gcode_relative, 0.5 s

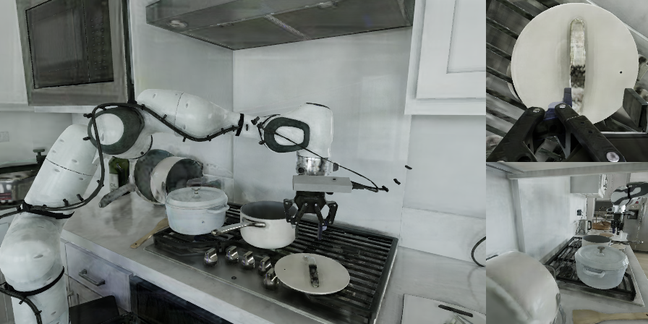R 620 -289 162, -3 -1 -100, -80 60 2, 55. Camera 72 -816 489, 53 83 -17, 84 -54 0

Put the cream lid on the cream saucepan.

G91 G1 X2.0 Y-6.2 Z-6.7 A0.1 B0.2 C-0.1 S55.4
